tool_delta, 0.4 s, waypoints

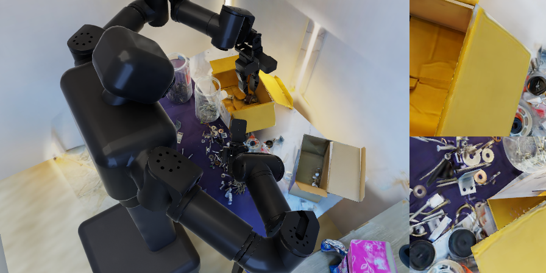R 85 1035 624, -5 79 62, 99 9 -5, 14. L 162 944 845, 10 98 -15, -83 0 -56, 25. Camera 1097, -1 83 55, 100 1 0

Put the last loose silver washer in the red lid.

R432588457492492499486 L500500500500500500501
